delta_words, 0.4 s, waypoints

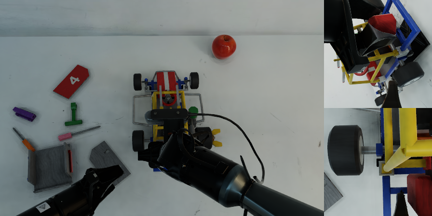R 22 578 237, -2 92 39, 100 1 4, 51. L -104 550 167, 65 46 61, -39 89 -24, 55. Camera 684, 0 85 53, 100 0 0

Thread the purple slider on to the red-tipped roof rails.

R right 3 up 43 near 20 tipaway 3 ccw 11 tipright 8 close 1 L left 35 up 4 away 41 tipnear 1 ccw 14 tipright 1 open 1
